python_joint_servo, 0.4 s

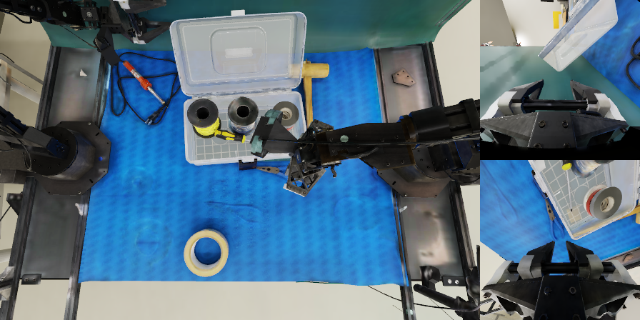R joints 8 3 22 -5 69 33, -28 -133 122, 9 -5 -99, 91 -39 10, 26. L joints 80 17 37 80 -77 56, 336 206 163, 10 -99 -9, 1 9 -100, 62. Camera -138 10 678, 20 0 -98, 1 -100 0
right.servo_j([0.139, 0.049, 0.386, -0.085, 1.198, 0.568])
right.gripper.move(0.026)
left.servo_j([1.400, 0.295, 0.652, 1.402, -1.340, 0.971])
left.gripper.move(0.062)

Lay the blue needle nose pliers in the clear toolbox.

right.servo_j([0.236, 0.121, 0.475, -0.109, 1.038, 0.648])
right.gripper.move(0.024)
